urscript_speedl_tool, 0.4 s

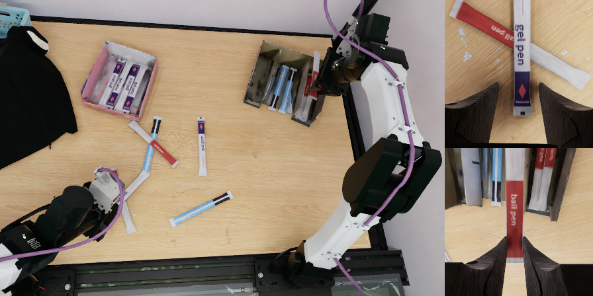R 355 692 470, -5 88 47, 95 19 -24, 17. L -163 832 156, 41 74 53, 78 1 -62, 47. Camera 853, 14 92 38, 99 -15 0

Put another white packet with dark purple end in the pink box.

speedl(in_tool([-0.017, 0.020, 0.050, -0.02, 0.00, 0.04]), a=5) # right
rq_move(253) # right
speedl(in_tool([0.003, -0.005, 0.000, 0.01, 0.01, 0.00]), a=5) # left
rq_move(119) # left
